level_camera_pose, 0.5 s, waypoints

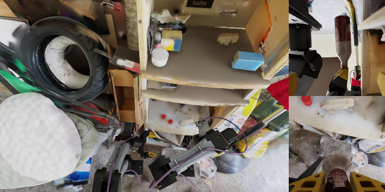R 283 803 242, -2 90 44, 99 -4 13, 25. L 47 879 224, 93 36 -6, 7 -1 100, 92. Camera 1482, -1 84 54, 100 1 0
R571701311498590544599496513025 L512720306593536494507499600092

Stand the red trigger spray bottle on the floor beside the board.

R601729299518587547598482495000 L511722306592539495506499600093
